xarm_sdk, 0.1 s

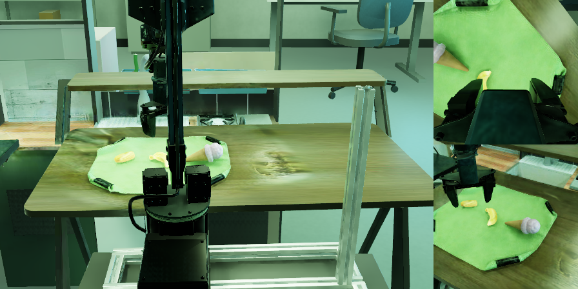R 258 38 112, 1 1 -100, -71 70 0, 55. Camera -663 -38 445, 93 -3 -38, -3 -100 0
arm.set_servo_cartesian([258.2, 37.6, 111.9, -179.9, 1.1, -134.7])
arm.set_gripper_position(833)

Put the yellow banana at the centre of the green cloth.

finish()
